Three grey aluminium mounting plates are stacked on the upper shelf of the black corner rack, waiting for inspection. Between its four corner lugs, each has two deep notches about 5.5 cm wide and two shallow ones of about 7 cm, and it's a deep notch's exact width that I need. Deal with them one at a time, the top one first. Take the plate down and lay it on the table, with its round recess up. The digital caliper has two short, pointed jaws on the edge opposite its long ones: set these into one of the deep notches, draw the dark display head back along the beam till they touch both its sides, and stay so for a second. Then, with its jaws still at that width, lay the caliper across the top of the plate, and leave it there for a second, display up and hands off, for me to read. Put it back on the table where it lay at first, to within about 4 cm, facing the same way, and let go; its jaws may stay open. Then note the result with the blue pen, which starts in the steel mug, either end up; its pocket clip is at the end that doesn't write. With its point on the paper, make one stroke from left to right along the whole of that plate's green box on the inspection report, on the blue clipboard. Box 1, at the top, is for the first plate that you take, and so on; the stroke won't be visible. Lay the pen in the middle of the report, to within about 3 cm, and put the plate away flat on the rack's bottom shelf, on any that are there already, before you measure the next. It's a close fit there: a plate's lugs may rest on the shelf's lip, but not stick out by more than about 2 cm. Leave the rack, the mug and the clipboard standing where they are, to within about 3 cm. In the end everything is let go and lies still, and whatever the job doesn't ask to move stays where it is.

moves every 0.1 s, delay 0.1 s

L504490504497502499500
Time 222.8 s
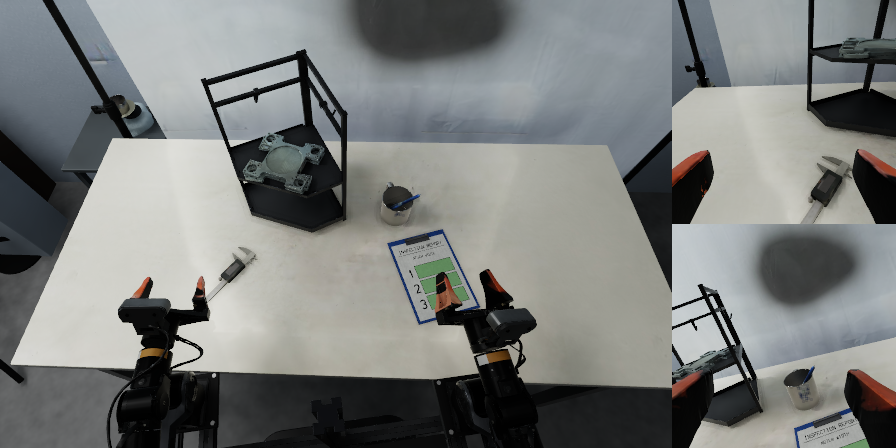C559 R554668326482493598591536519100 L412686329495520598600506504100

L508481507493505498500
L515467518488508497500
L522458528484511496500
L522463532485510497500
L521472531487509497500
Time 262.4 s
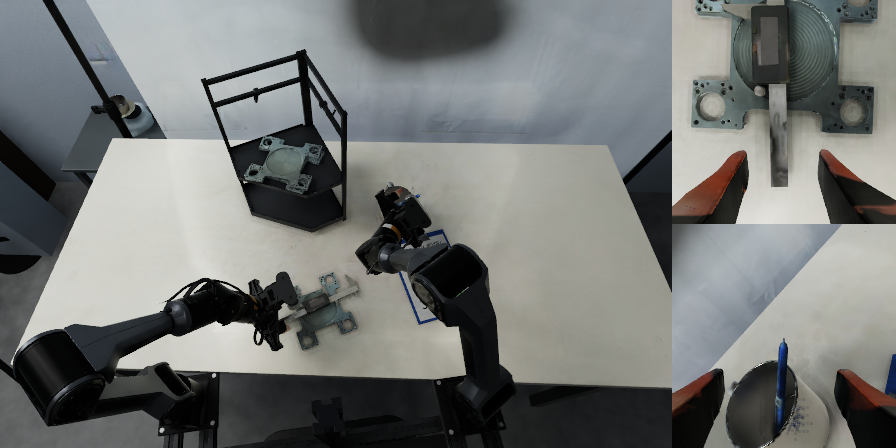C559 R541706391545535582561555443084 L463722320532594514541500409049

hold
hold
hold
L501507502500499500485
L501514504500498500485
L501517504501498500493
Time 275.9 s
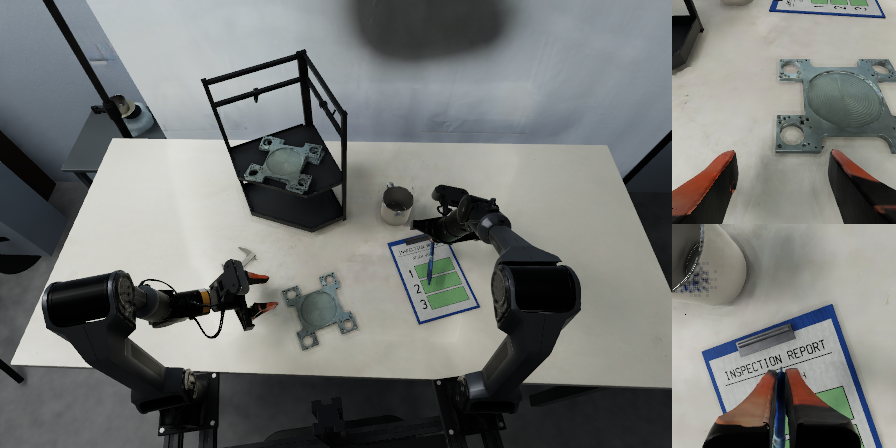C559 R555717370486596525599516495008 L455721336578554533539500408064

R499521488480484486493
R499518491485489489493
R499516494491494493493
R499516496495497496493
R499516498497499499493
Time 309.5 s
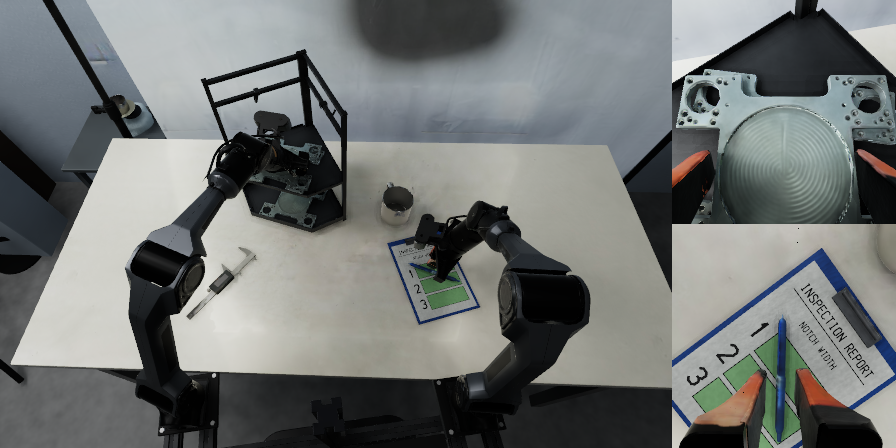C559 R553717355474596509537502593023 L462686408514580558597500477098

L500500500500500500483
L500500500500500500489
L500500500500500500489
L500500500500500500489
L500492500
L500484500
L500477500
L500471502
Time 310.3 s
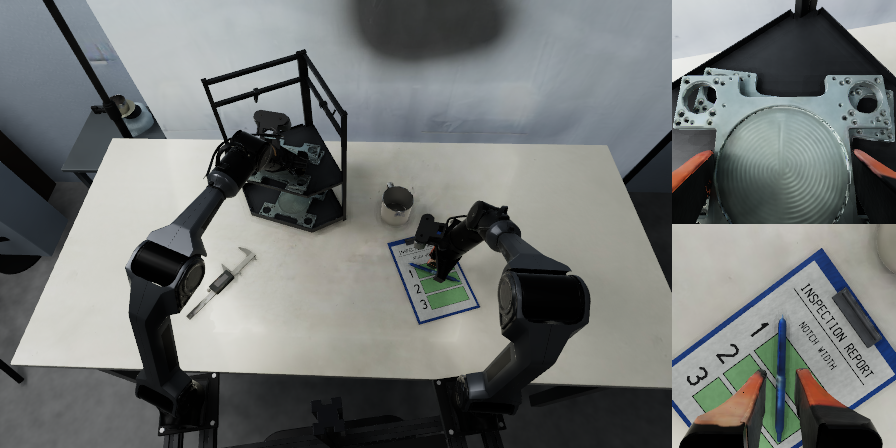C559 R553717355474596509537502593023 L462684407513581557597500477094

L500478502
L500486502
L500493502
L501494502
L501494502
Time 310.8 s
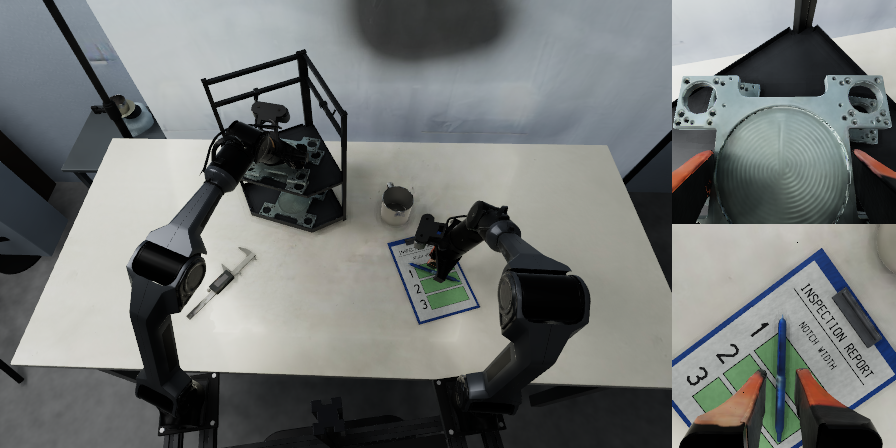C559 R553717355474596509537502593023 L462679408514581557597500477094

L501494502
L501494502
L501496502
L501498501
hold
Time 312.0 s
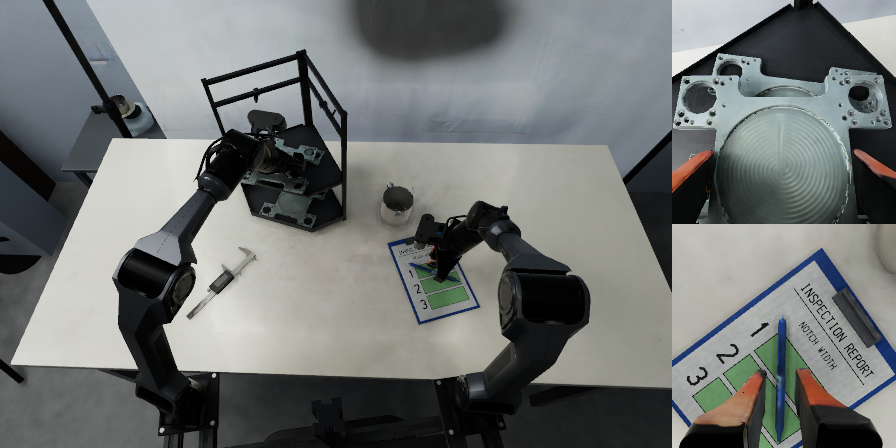C559 R553717355474596509537502593023 L460680399513582556597500477094

L501487439514510505490
L504493436517515504490
L506498435518518504490
L513510436516522503490
L520519438514525502490
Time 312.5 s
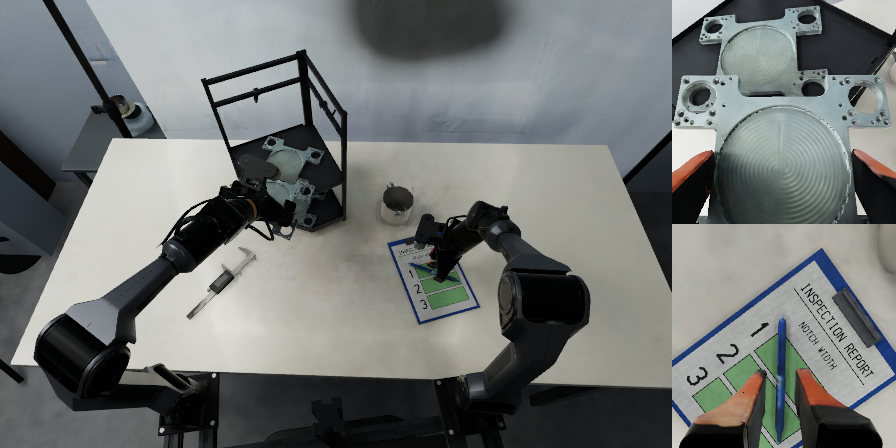C559 R553717355474596509537502593023 L459678371519572567591512461094

L528531444510527502490
L533540448507528502490
L537547453503529502490
L539550455499529501490
L540552456494529501490
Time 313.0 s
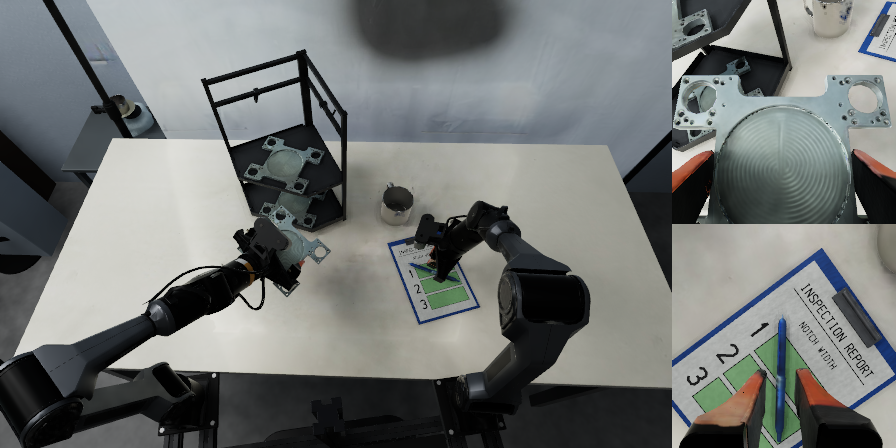C559 R553717355474596509537502593023 L466692350538567564573520435094

L541556456491528501490
L536559459487526501490
L531559462484523501490
L521553472482516501490
L511548480482510501490
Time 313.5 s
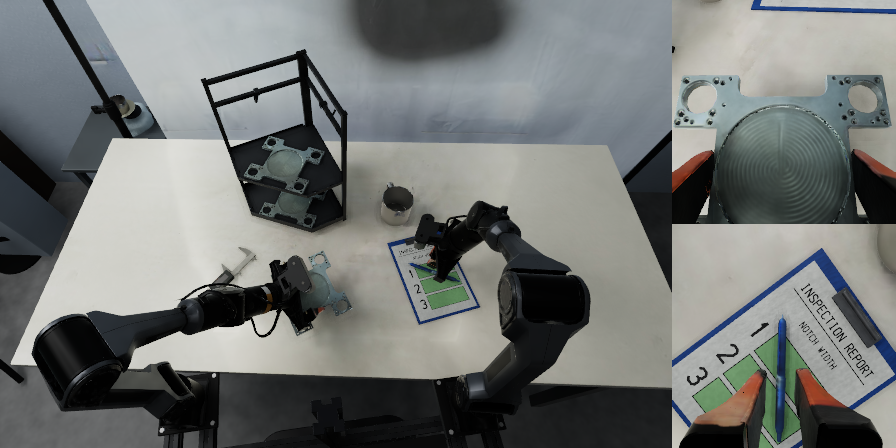C559 R553717355474596509537502593023 L481717333556575534541510410094

L504535491488504500490
L502524496494501499490
L501517498
L501515498
L499512497
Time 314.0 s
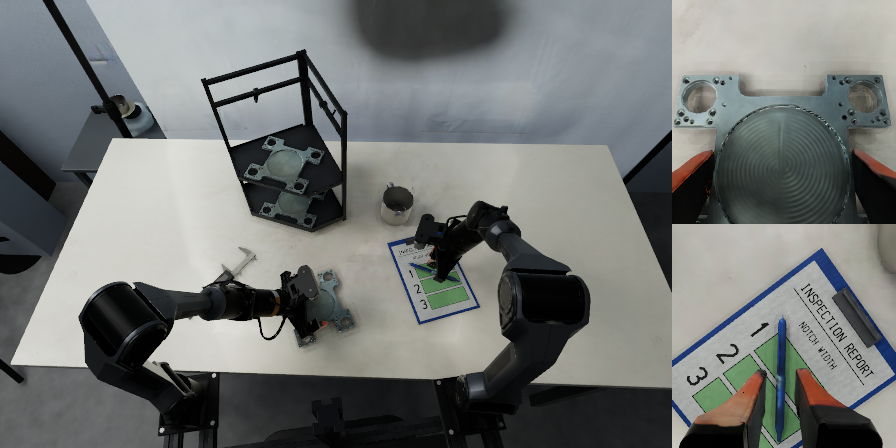C559 R553717355474596509537502593023 L483729330557579522536499407094

L498509496
L498505495
L498505494
L498505494
L498505494
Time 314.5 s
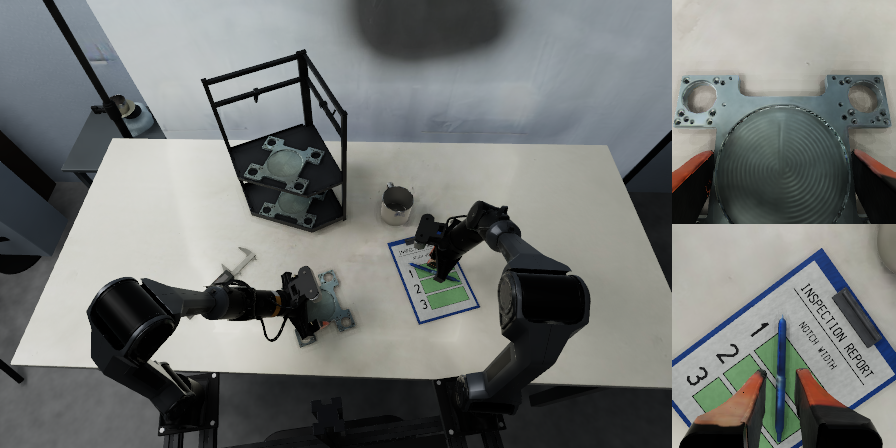C559 R553717355474596509537502593023 L483730330558579522536500407094

L497505495
L497505495
L497505496
L497505497
L497505497
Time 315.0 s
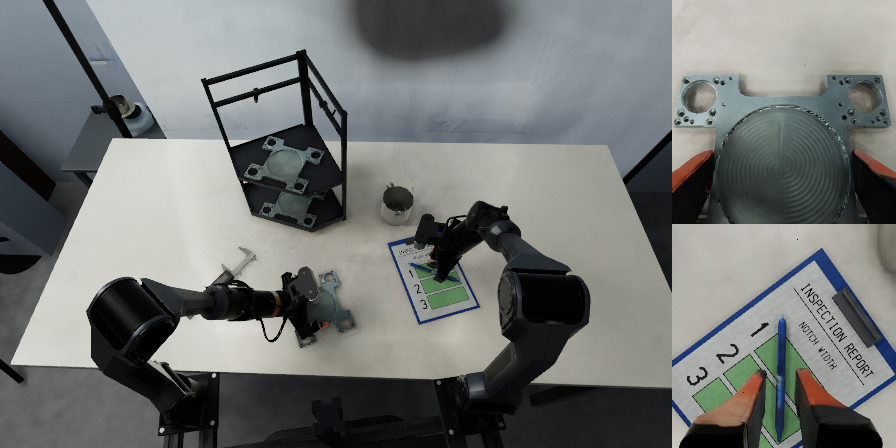C559 R553717355474596509537502593023 L483730330559578522535500406094

L497504497
L497504497
L497504498
L497504498498499501514
L497504498498499501506
L499502499
L497503500
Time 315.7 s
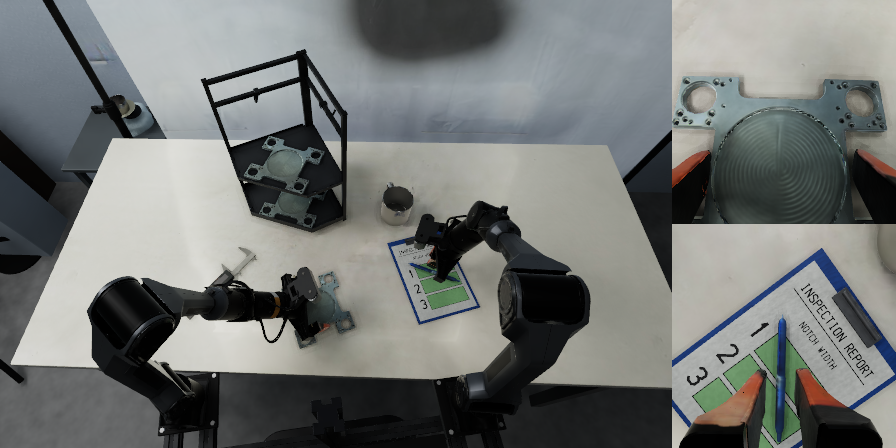C559 R553717355474596509537502593023 L484730329559578521537497407098

L497503500501502503500
L497503500501502503500
L496498500501502503500
L496493501501502503500
L496487501501501503500
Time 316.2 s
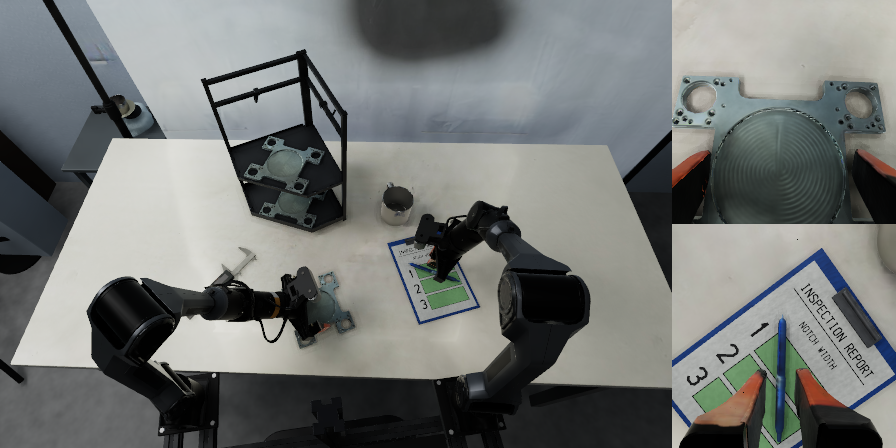C559 R553717355474596509537502593023 L484730328560578520537495407099

L497482503503501503500
L496473507511503503500
L497464509518506502500
L485466508522506506500
L472472507523505509500
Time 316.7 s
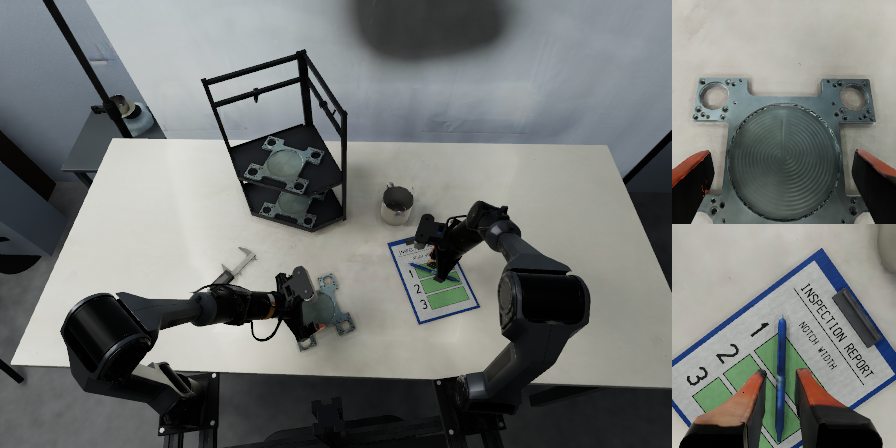C559 R553717355474596509537502593023 L480724327557579523537501407099

L458481506521502514500
L450485506519501516500
L446488506516499517500
L448488508514498517500
L463488508509500513500
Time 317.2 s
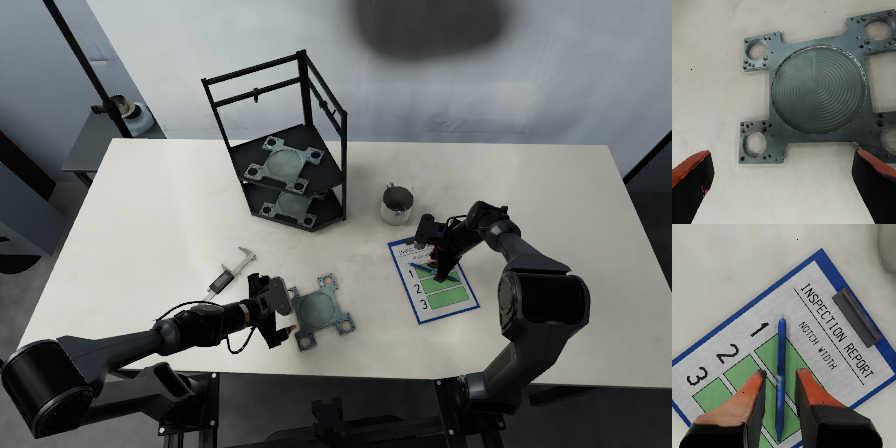C559 R553717355474596509537502593023 L462720327543581541534527410099

L461488506505498512460
L455488504503496511460
L448489502500493511461
L445491500497490510480
L445491499494487507493
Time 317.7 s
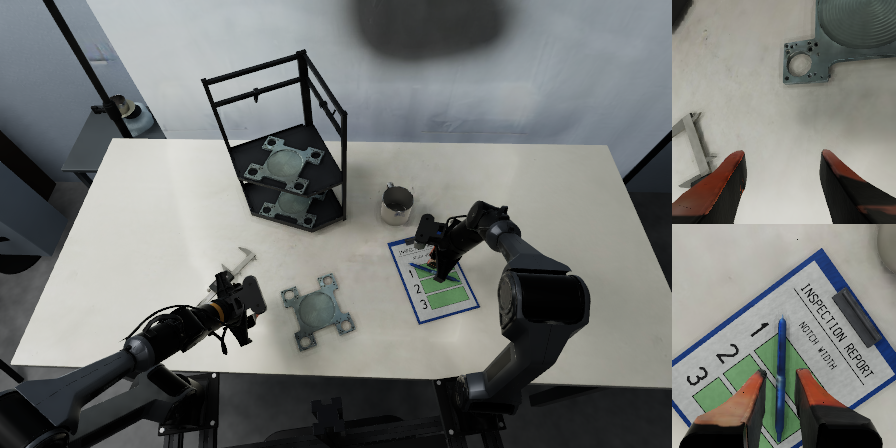C559 R553717355474596509537502593023 L442719328525585546539535415049

L446489500492484503500
L449488502492483498500
L452487503492482495500
L457493503490483490500
L460499503489483486500
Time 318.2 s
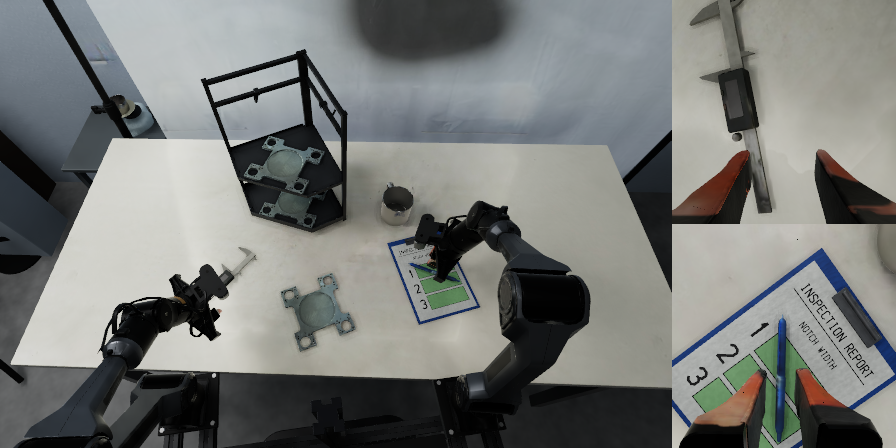C559 R553717355474596509537502593023 L419718327512592538565521427045

L470503503491488485500
L478503504494492487500
L489499505498498492500
L494494507501502497500
L498492506502504500500
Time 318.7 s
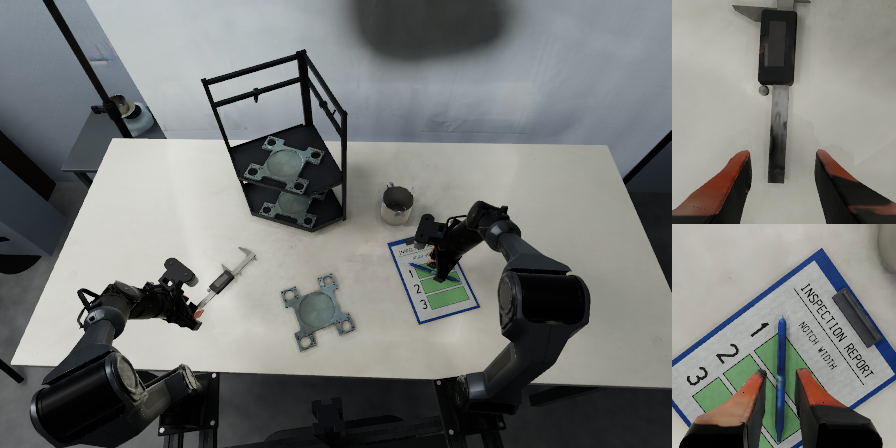C559 R553717355474596509537502593023 L409722327522594527581498442045

L498492506502505501500
L498492506503505501500
L498492506503505502500
L498494504502504501500
L499496503
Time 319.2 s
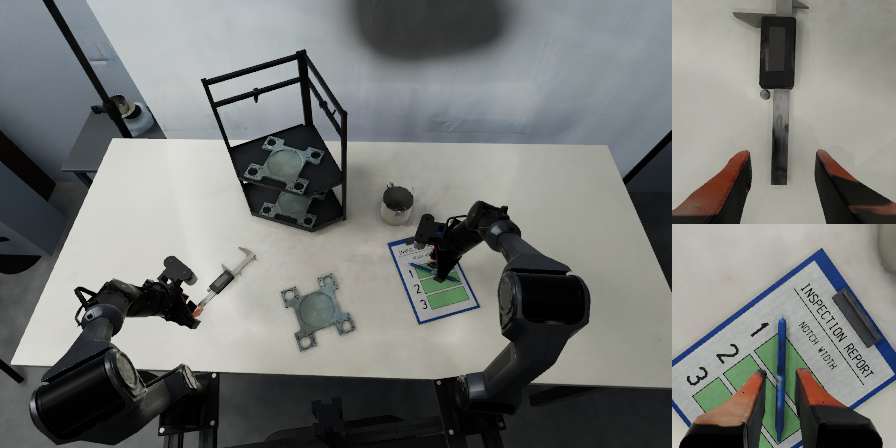C559 R553717355474596509537502593023 L409721328523593527580498440045

L500497501
hold
hold
hold
hold
L499508501501500501487
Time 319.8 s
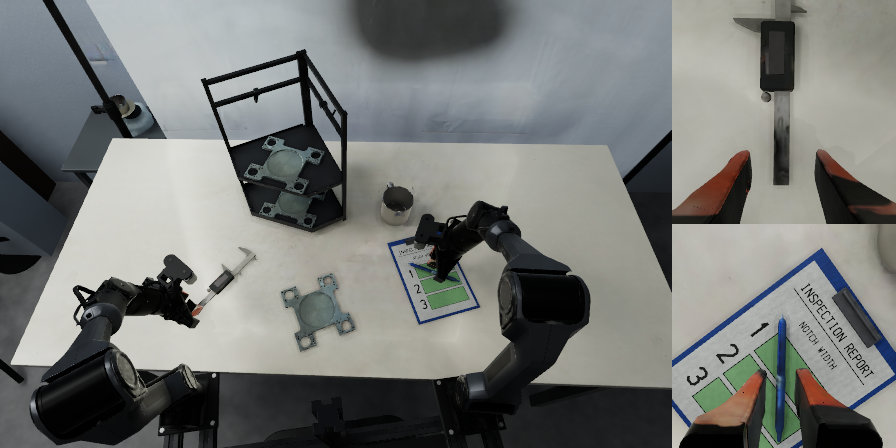C559 R553717355474596509537502593023 L409721328524593528579498438045

L499515500501500501487
L498519500501500501493
L498515499
L498514499
L498513498
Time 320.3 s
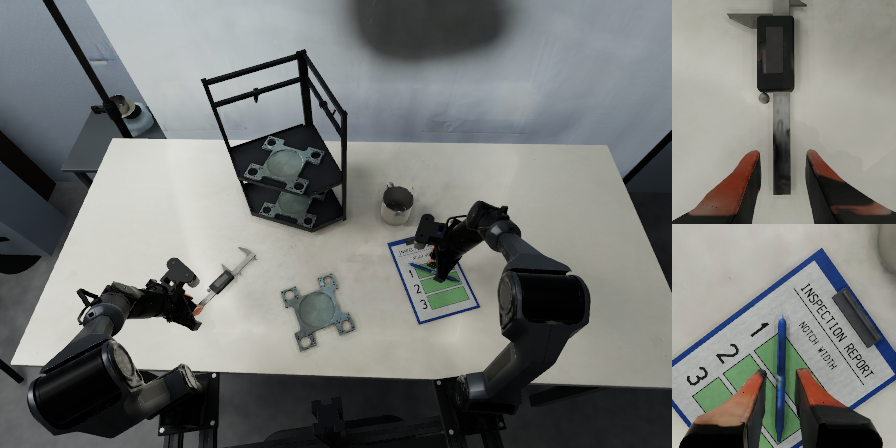C559 R553717355474596509537502593023 L409724329524593529578500437032

L498514498
L499513498
L499513498
L499513497
L499513497
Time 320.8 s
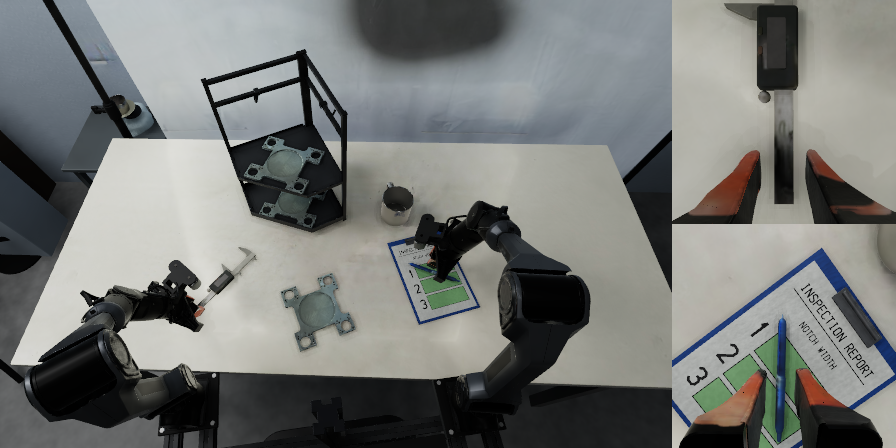C559 R553717355474596509537502593023 L409728329524593529578500437032

L500510497
L500507497
L500505497
L500505496
L501505496
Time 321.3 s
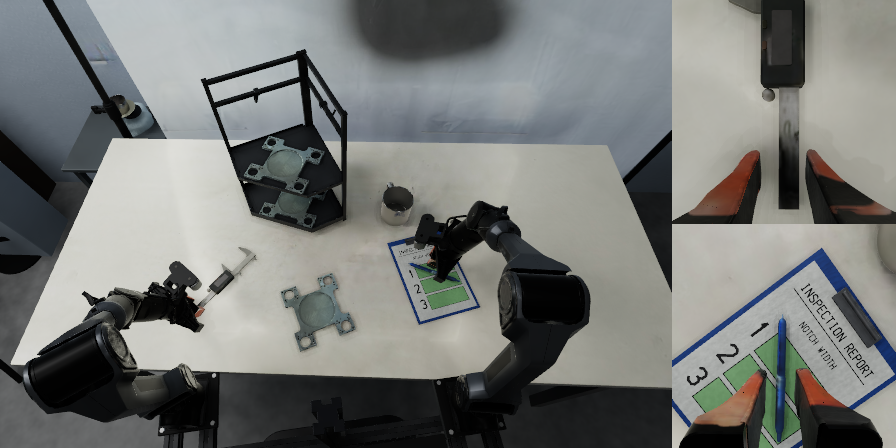C559 R553717355474596509537502593023 L408729329523593530578501438032

L501505496
L500504497
L500502498
hold
hold
